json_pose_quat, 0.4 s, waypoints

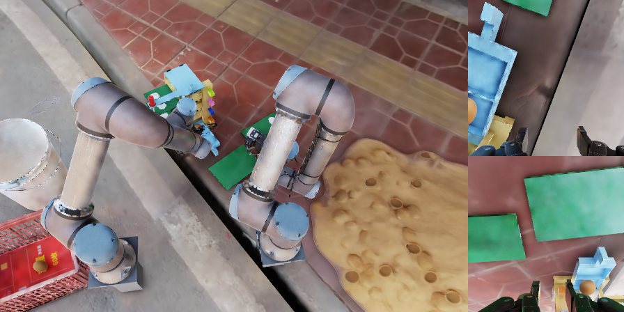R 485 -274 297, 63 32 -71, -44 90 1, 32. L 550 45 243, 14 15 -98, -75 66 0, 60. Camera -335 -2 1546, 51 -13 -85, -14 -99 6
{"right": {"position": [0.485, -0.274, 0.297], "rotation": [0.371, -0.208, 0.900, 0.090], "gripper": 0.032}, "left": {"position": [0.550, 0.045, 0.243], "rotation": [0.095, -0.410, 0.906, 0.043], "gripper": 0.060}}

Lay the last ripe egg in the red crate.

{"left": {"position": [0.627, -0.065, 0.251], "rotation": [0.233, -0.221, 0.945, 0.053]}}
